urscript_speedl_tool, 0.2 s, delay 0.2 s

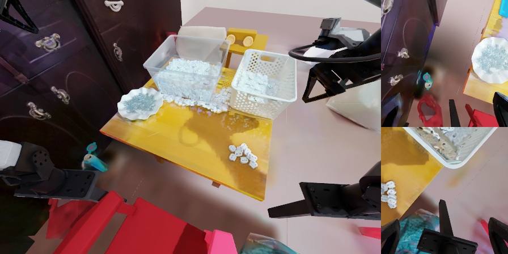R 309 214 254, 0 98 22, 95 -7 32, 98. L -429 113 384, 2 89 45, 100 1 -6, 98. Camera 425, -2 81 59, 100 2 0

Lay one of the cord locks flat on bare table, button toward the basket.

speedl(in_tool([-0.025, -0.245, 0.135, 0.14, -0.34, -0.45]), a=5) # right
rq_move(0) # right
speedl(in_tool([0.000, 0.000, 0.000, 0.00, 0.00, 0.00]), a=5) # left
rq_move(0) # left
